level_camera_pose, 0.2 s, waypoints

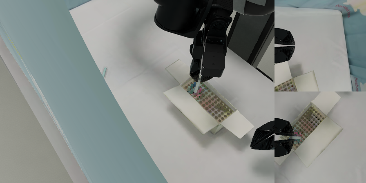R 178 735 491, 0 100 -4, -99 0 16, 7. L 300 745 293, -60 76 -23, -36 0 93, 0. Camera 894, 0 85 52, 100 0 0
R544684373500600496401500516007 L575686323440576477464500593000

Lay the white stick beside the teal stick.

R544684373500600496401500515001
